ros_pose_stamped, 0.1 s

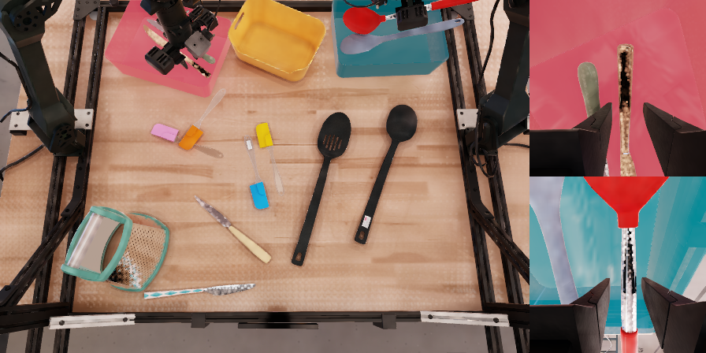R 318 -322 55, -2 -34 -94, 100 0 -2, 29. L 215 203 20, -8 -8 -99, -76 65 1, 29. Camera -300 27 831, 27 0 -96, 0 -100 0
right_pose: {position: {x: 0.3180, y: -0.3216, z: 0.0548}, orientation: {x: 0.694, y: 0.698, z: -0.129, w: 0.117}}
right_gripper: {position: 0.0287}
left_pose: {position: {x: 0.2148, y: 0.2030, z: 0.0199}, orientation: {x: 0.418, y: -0.906, z: 0.020, w: 0.055}}
left_gripper: {position: 0.0286}

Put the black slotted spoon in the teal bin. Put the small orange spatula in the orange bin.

right_pose: {position: {x: 0.3177, y: -0.3215, z: 0.0578}, orientation: {x: 0.695, y: 0.698, z: -0.127, w: 0.117}}
right_gripper: {position: 0.0293}
left_pose: {position: {x: 0.2147, y: 0.2030, z: 0.0202}, orientation: {x: 0.418, y: -0.906, z: 0.020, w: 0.055}}
left_gripper: {position: 0.0288}
